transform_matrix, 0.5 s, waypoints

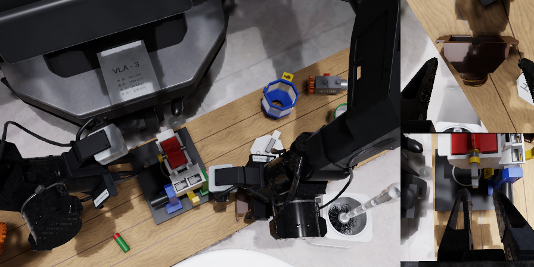R 228 -47 295, -4 72 -69, 100 9 3, 21. L 321 137 203, -10 -25 -96, -94 34 1, 81. Camera 427 4 912, -33 12 -94, 34 94 0
right matrix: -0.080 0.996 -0.042 0.228 0.687 0.085 0.721 -0.047 0.722 0.029 -0.691 0.295; gripper: 0.021
left matrix: -0.324 -0.941 -0.096 0.321 -0.907 0.338 -0.250 0.137 0.268 0.006 -0.964 0.203; gripper: 0.081

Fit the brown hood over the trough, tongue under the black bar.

right matrix: -0.080 0.996 -0.041 0.228 0.687 0.085 0.722 -0.047 0.722 0.029 -0.691 0.295; gripper: 0.022
left matrix: -0.324 -0.942 -0.090 0.322 -0.907 0.336 -0.252 0.132 0.268 0.000 -0.963 0.185; gripper: 0.080
